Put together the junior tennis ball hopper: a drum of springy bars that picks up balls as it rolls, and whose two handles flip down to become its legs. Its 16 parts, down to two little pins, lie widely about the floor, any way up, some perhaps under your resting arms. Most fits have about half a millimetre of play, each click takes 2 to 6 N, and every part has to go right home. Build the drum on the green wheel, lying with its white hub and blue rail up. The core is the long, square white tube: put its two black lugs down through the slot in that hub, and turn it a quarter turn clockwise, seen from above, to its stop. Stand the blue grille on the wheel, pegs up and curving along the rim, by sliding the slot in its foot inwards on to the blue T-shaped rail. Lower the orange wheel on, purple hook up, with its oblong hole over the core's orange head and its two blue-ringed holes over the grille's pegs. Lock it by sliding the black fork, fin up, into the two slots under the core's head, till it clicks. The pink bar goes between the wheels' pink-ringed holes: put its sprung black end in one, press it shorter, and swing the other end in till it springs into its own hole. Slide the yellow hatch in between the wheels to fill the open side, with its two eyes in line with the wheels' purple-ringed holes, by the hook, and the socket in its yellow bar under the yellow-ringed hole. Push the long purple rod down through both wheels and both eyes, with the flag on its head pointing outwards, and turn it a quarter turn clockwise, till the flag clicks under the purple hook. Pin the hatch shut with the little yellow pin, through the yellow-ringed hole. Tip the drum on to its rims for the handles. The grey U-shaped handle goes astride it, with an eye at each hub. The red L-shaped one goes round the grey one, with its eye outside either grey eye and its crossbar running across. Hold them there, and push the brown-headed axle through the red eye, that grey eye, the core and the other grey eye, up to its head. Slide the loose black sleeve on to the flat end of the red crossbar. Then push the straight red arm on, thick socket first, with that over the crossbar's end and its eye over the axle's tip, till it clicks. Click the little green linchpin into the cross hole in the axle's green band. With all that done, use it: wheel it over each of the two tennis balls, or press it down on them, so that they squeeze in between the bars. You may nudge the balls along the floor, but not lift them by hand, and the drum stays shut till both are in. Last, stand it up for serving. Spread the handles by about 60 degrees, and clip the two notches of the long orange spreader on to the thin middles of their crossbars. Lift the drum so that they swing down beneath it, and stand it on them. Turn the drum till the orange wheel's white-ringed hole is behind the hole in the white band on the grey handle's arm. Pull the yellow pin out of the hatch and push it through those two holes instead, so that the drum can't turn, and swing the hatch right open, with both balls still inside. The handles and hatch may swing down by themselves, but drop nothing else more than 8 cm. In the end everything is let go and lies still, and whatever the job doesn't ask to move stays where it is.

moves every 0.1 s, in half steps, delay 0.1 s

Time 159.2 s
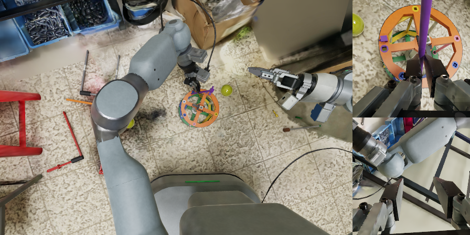C584 R565633292406520527470415457039e687614197 L547718289540577451447476419007e473618259

hold
hold
R465466483507482509500
R428430466513462519500
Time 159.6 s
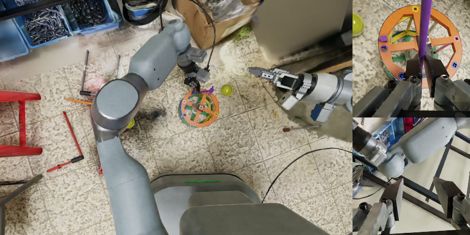C584 R563632291405519525472415456039e686615199 L547718289540577451447476419007e473618259

R419416455522458526500
R428426452528462526500
R433438436530462528500e465520565
R435440431532460531500e462510569
